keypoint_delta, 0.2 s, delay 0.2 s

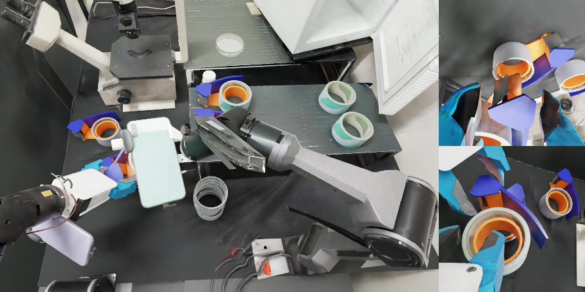R -132 558 225, -62 78 11, -23 -32 92, 44. L -213 585 218, 15 84 53, -90 -11 43, 57. Camera 714, 6 88 47, 100 -7 0

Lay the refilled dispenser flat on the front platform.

R499507499492488538512516458 L500500500530504486470496514
